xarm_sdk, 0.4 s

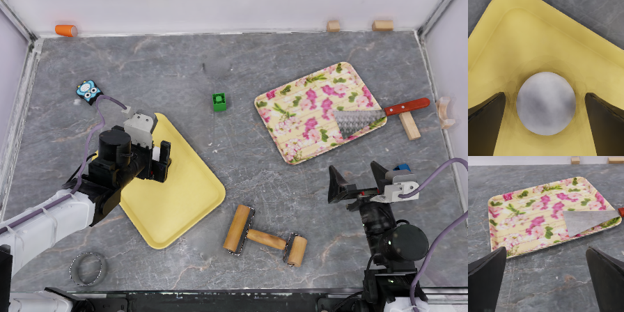R 291 -281 138, 99 13 -1, 13 -99 -6, 85. L 362 176 38, 72 -24 -65, -32 -95 -1, 84. Camera 64 -39 817, 35 2 -94, 0 -100 -2
right.set_servo_cartesian([290.9, -281.1, 137.6, -104.8, -86.6, -67.9])
right.set_gripper_position(850)
left.set_servo_cartesian([362.1, 175.7, 37.9, -179.5, -49.3, -19.3])
left.set_gripper_position(844)

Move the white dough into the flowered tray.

right.set_servo_cartesian([290.9, -281.1, 137.8, -104.3, -86.7, -68.4])
left.set_servo_cartesian([363.3, 174.6, 28.4, -179.7, -49.7, -20.1])
left.set_gripper_position(850)
